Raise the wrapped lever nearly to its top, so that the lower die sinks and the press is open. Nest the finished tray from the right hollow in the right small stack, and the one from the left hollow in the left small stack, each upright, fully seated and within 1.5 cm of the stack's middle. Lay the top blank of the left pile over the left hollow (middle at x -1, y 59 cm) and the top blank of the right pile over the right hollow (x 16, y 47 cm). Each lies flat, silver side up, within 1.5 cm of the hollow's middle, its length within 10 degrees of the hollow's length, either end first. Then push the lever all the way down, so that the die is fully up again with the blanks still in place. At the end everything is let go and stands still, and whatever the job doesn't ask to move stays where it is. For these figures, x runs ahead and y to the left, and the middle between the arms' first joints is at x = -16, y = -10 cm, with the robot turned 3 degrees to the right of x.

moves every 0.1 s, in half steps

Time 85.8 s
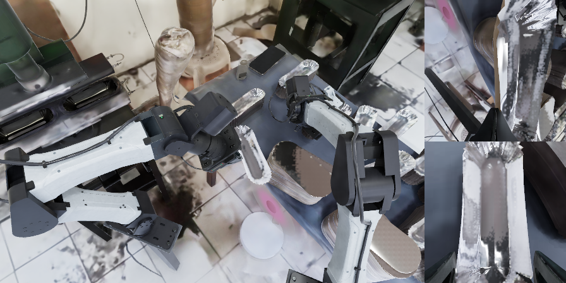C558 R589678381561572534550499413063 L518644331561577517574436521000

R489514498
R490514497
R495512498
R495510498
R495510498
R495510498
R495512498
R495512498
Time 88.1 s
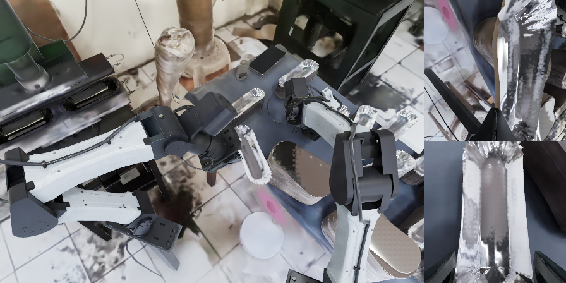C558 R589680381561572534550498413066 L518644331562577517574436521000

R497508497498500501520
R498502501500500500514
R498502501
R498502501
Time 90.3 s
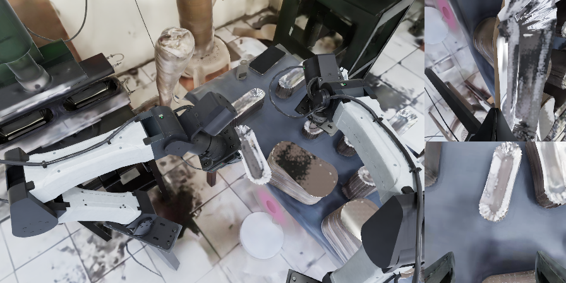C558 R574646364530583546575509435065 L518644331562577517574436520000

R414478468493428545493
R413470460496428546491
R407468451496426546494
R406468441496426546490
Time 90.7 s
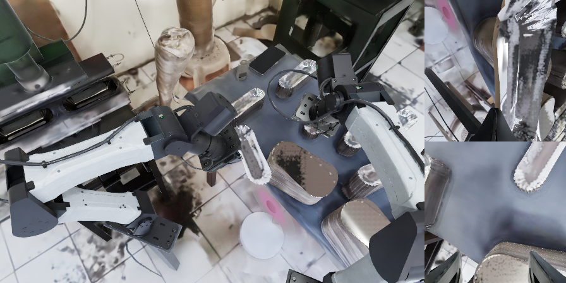C558 R563644360499588547588523459053 L518644331562577517574436520000

R406468435496426546493
R408468423496426546490
R411464416496426548493
R414462406498426548491
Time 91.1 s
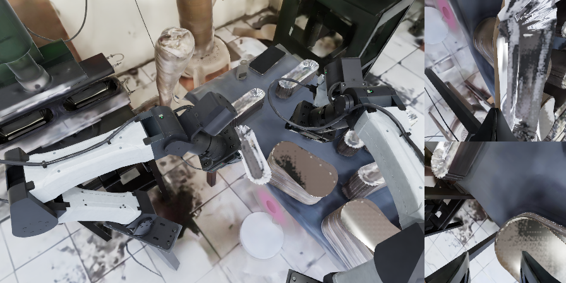C558 R552643351469587538591539485041 L518644331562577517574436520000

R416458399499428549494
R417458392500428551490
R419454389500428551493
R439458416501446542500
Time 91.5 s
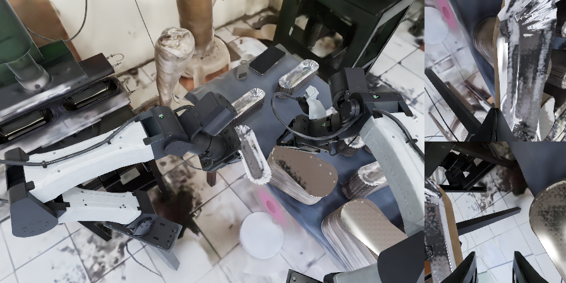C558 R543642339444580521583555510031 L518644331562577517574436520000

R458460443503464531500
R473464463505480524500
R482468475504488518500
R486470480504490516500
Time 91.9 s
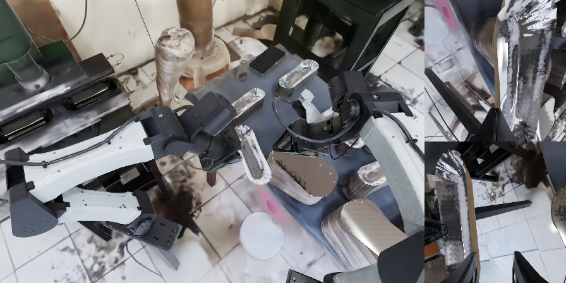C558 R540641335438577516579559517031 L518644331562577517574436520000

R486472480504492516500
R487470481504494516500
R487472483503494514500
R487472483505494513500
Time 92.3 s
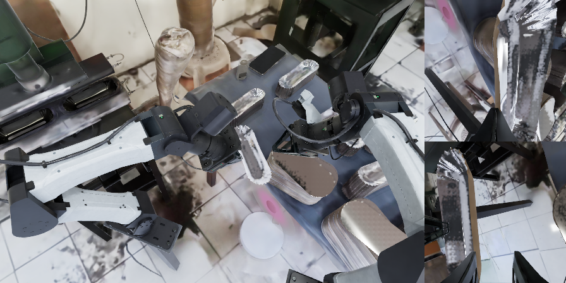C558 R540640335438577515578560517031 L518644331562577517574436520000

R489472483503494514500
R487472483505494513500
R487472483505494513500
R488472485505494513500
R487472483505494513500
R488472485505494513500
R488472485503494514500
R488472485505494513500
R487472483503494514500
R488472485505496513500
R488472485505496513500
R488472485503496514500
R488472485505496513500
R488472485505496513500
R488472485505496513500
R488472485505496513500
R476478487505494513500
R465486492505494513500
R457498499504496511500
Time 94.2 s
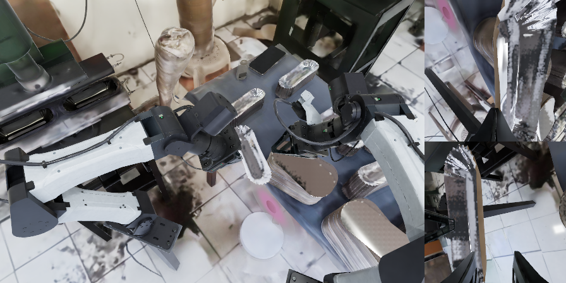C558 R538640334436575515577562519031 L518644331562577517574436520000

R451506505503496509500
R454508508505498509500
R460508513507500508500
R469512514507500506500
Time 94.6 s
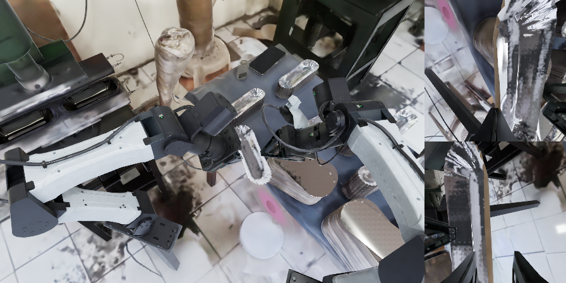C558 R533643334435574514575563520031 L518644331562577517574436520000

R474512516507500506500
R481504513506500504500
R487498511506500504500
R490494508
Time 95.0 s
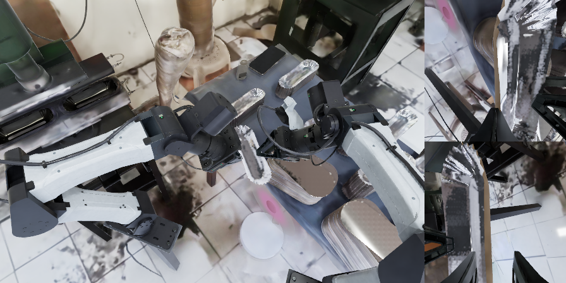C558 R531645335434573515575563520031 L518644331562577517574436520000

R491494505
R492496503
R492496501
R492496501
R492496501
R492496501
R492496501
R491496499
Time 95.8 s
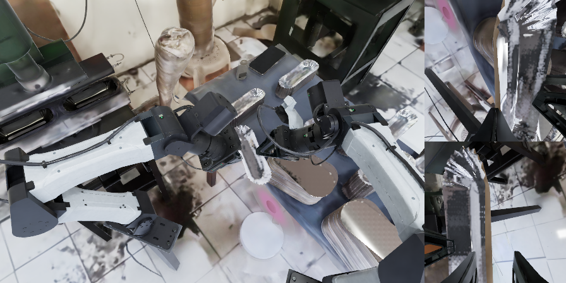C558 R530645336434573516575563521031 L518644331562577517574436520000

R494496500
R496496500
R496496500
R496496500
R496496500
R496496500
R497496499
R497496499
R497496499
R497496499
R497496499
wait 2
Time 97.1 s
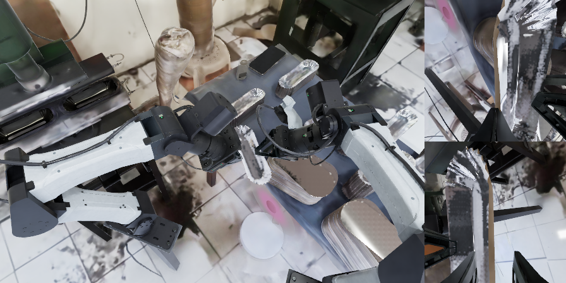C558 R530645336433573516574564521031 L518644331562577517574436520000

R498498501500500500469
R498498501500500500469
R498498501500500500489
hold
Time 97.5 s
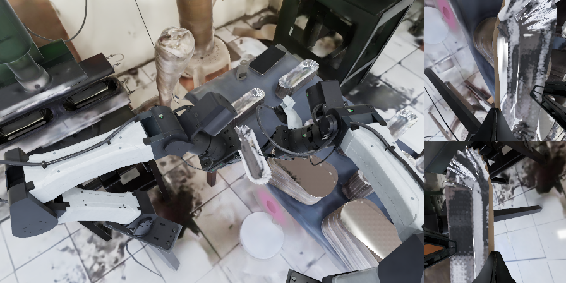C558 R530645336433573516574564521000 L518644331561577517574436521000

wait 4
L502500499500500500520
L502500499500500500520
L502500499500500500514
hold
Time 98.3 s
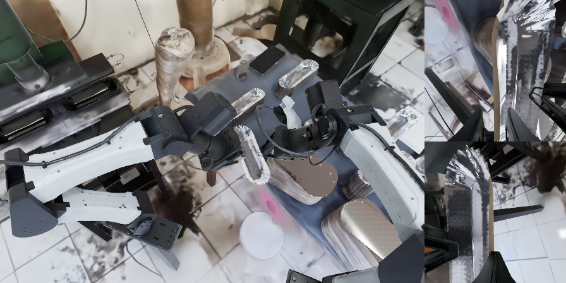C558 R529645336433572515574564521000 L518644331562577517574436521019

R503500503
R503500503
R503500503
hold
R503500503 L483478495
L465456492
R505500530497520492500 L439442508504486494507
R506500557495538487500 L419436528508470488507
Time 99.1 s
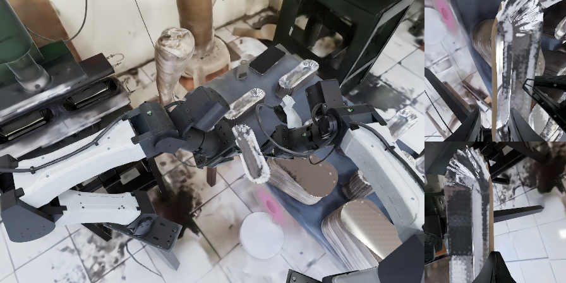C558 R529644337434573517575564518000 L514638332563575520571434523024

R507502583493554481500 L404454546512456485509
R509512595490564478500 L402470558512446485506
R513516600489570481500 L403484561512440485509
R518512600491574482500 L402494558510438486507
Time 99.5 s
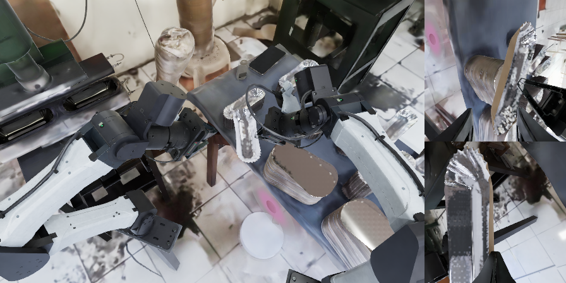C558 R528643347444578529581559499000 L500631340564566540557425533034

R520504599495578487500 L402492551513438484509
R517498598500578489500 L403490549515438484506
R516494594504580494500 L403486542518438480509
R516490594506580498500 L404482540520438480507
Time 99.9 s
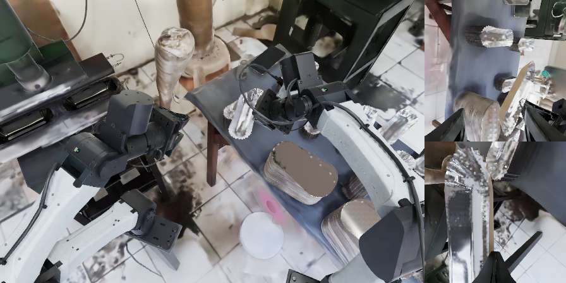C558 R528641362461580545577555469000 L482630347550555566535417543047

R517486592510580503500 L433486527514458486500
R517482592513580506500 L468488516510478492500
R515488605515574505500 L493492509505492496500
R515492620515570507500 L500494506505496496500
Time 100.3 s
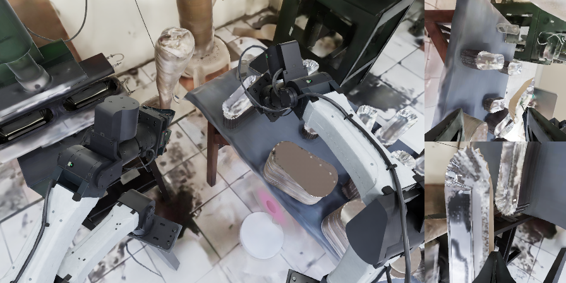C558 R528638375475577559561560448000 L476629350543551575526414544049

R514510631512554504500 L498494505503496497500
R517528626508538499500 L498494505
R519528585505524496500 L498494505
R520522544502516495500 L500494504
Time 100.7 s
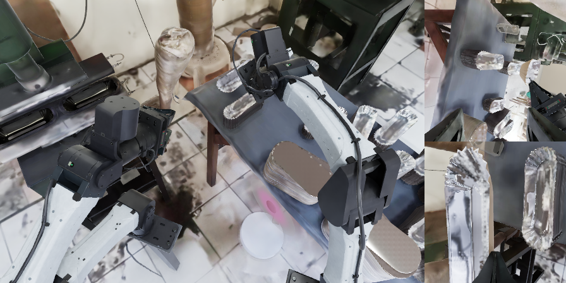C558 R526640391481574565551564442000 L477629350543551575525414544049

R525512516500514494500 L498494505
R524504513502512495500 L498494505
R524506513502512493500 L500494504
R523512511500512494500 L500492504
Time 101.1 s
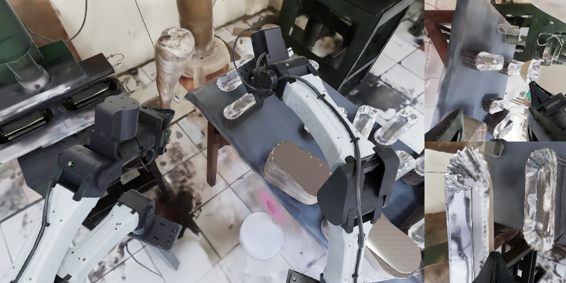C558 R526639391482573566550564442000 L476629350543551575525414545049

R523512511500510494500 L500494504
R523512511500510494500 L500494504
R523512511499510492500 L500492504
R523512511499510492500 L500494504
R521512509499510492500 L500494504
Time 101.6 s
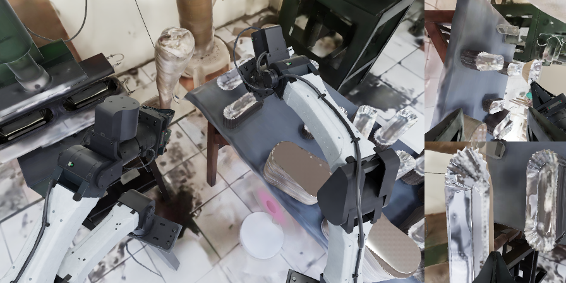C558 R526639392482573566550565442000 L476629350542551575525414545049

R522518509499510492500 L500494504
R522522509499510492500 L500492504
R522522509499510492500 L500494504
R522522509497510492500 L501494502
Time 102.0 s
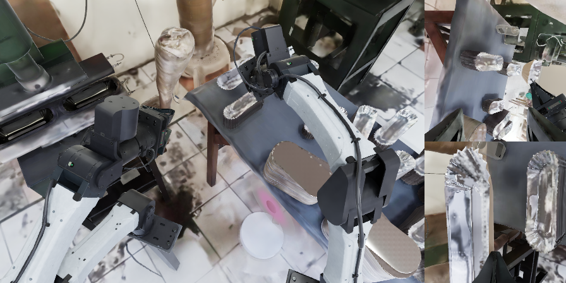C558 R526638392482573566550565442000 L476629350542551575525414544049

R522522509497510492500 L501494502
R521522509499510492500 L501496502
R521522509497510492500 L499496503
R522522509497510492500 L499494503
R522522509497508492500 L501494502
R520522508499508492500 L501496502
R521522509499508492500 L501496502
R520522508497508492500 L501496502
R520522508497508492500 L501496502
R521522509499508492500 L501496502
R520522508499508492500 L501496502
R520522508497508492500
R521522509499508492500
